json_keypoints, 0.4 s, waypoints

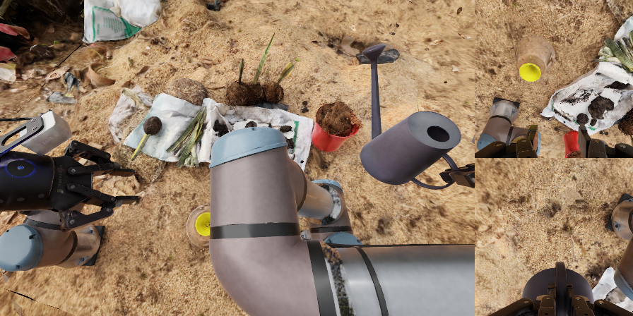R 185 -643 369, 14 3 -99, -41 91 -3, 14. L 128 49 441, 17 -53 -83, 95 31 0, 48. Camera 46 -163 788, 38 2 -93, 2 -100 -1
{"right": {"points": [167.7, -646.8, 487.4, 191.6, -658.3, 369.2, 177.8, -627.1, 368.2]}, "left": {"points": [107.0, 112.3, 540.4, 160.3, 59.0, 440.9, 95.2, 38.1, 440.8]}}

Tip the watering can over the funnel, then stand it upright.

{"right": {"points": [263.8, -556.9, 456.7, 279.2, -559.1, 337.2, 261.8, -549.4, 336.5]}, "left": {"points": [107.0, 112.2, 540.4, 159.9, 58.9, 440.9, 95.6, 38.2, 440.8]}}
